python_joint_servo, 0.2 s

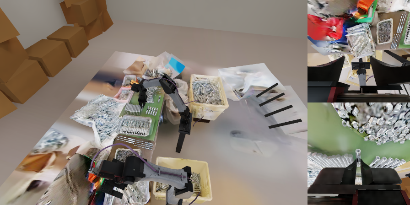R joints -12 125 95 -59 -1 69, 405 -359 17, 3 2 -100, -99 -16 -3, 12. L joints 11 85 109 -87 6 9, 276 351 299, 47 -1 -88, 0 -100 1, 87. Camera 70 518 1091, 17 -66 -73, -97 -25 0
right.servo_j([-0.210, 2.181, 1.662, -1.030, -0.020, 1.202])
right.gripper.move(0.012)
left.servo_j([0.186, 1.485, 1.909, -1.512, 0.104, 0.162])
left.gripper.move(0.087)

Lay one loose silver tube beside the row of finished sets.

right.servo_j([-0.210, 2.181, 1.662, -1.028, -0.021, 1.202])
right.gripper.move(0.024)
